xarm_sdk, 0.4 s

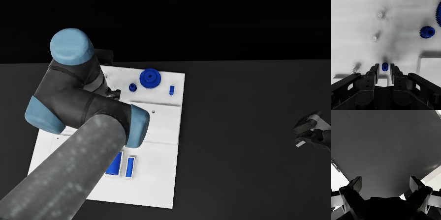R 337 -254 309, 1 -2 -100, -65 -76 1, 85. L 554 191 40, 0 0 -100, -12 -99 0, 22. Camera 224 19 848, 36 -1 -93, -2 -100 0
right.set_servo_cartesian([337.2, -254.2, 309.4, 179.4, -1.5, -40.7])
right.set_gripper_position(850)
left.set_servo_cartesian([553.6, 191.3, 40.0, 179.9, 0.2, -6.9])
left.set_gripper_position(218)

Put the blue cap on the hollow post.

right.set_servo_cartesian([337.2, -254.2, 309.3, 179.4, -1.5, -40.7])
left.set_servo_cartesian([553.8, 191.2, 34.0, 179.9, 0.2, -6.9])
left.set_gripper_position(216)
